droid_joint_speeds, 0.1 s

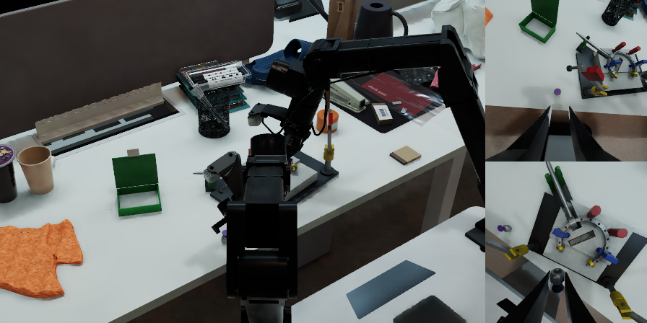R joints 39 118 106 -62 -6 4, 348 4 111, 11 26 -96, 59 -79 -15, 20. L joints -38 60 39 -33 -22 -39, 258 186 109, 63 -4 -78, 12 -98 15, 27. Camera -506 682 918, 67 -44 -60, -56 -83 0

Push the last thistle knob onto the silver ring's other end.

[0.09, 0.07, -0.48, 0.51, 0.13, -0.27, 0.90, 0.90, 0.16, -1.54, 2.50, 1.11, 1.73, 0.70]
